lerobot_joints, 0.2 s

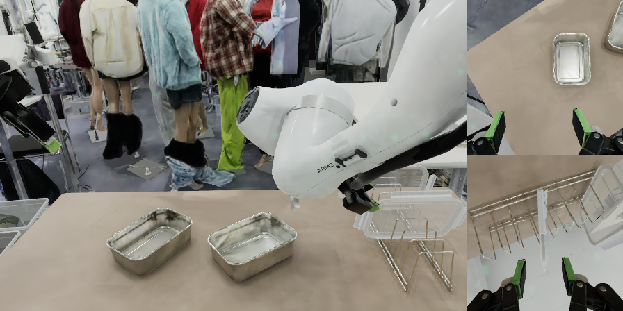R joints 11 0 25 -124 -47 101 -26, 485 -289 166, 23 -70 -68, 94 -1 33, 44. L joints -18 -38 12 -138 1 131 27, 472 346 318, 46 -17 -87, -55 -82 -13, 81. Camera -153 -49 560, 91 5 -41, 3 -100 -5
{"right_j1.pos": 10.7, "right_j2.pos": -0.3, "right_j3.pos": 25.2, "right_j4.pos": -124.1, "right_j5.pos": -47.0, "right_j6.pos": 100.9, "right_j7.pos": -26.4, "right_grip.pos": 54, "left_j1.pos": -18.4, "left_j2.pos": -37.8, "left_j3.pos": 11.6, "left_j4.pos": -138.4, "left_j5.pos": 1.2, "left_j6.pos": 130.9, "left_j7.pos": 27.4, "left_grip.pos": 100}

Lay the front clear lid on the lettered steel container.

{"right_j1.pos": 10.0, "right_j2.pos": -0.1, "right_j3.pos": 24.4, "right_j4.pos": -125.6, "right_j5.pos": -48.1, "right_j6.pos": 103.2, "right_j7.pos": -25.8, "right_grip.pos": 55, "left_j1.pos": -18.4, "left_j2.pos": -37.8, "left_j3.pos": 11.6, "left_j4.pos": -138.4, "left_j5.pos": 1.2, "left_j6.pos": 130.9, "left_j7.pos": 27.4, "left_grip.pos": 100}
